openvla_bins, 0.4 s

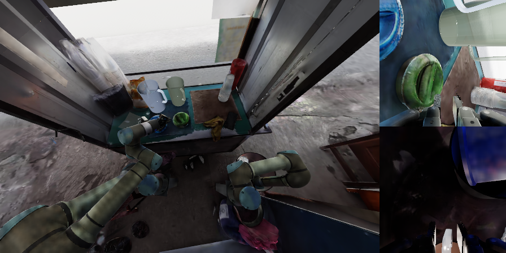R 758 601 1311, 5 67 74, -88 -33 35, 29. L -150 -48 752, 54 -33 77, 31 -77 -55, 18. Camera 1654, -5 -44 -89

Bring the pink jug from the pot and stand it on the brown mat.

127 125 122 128 127 129 0 128 128 128 128 128 128 52
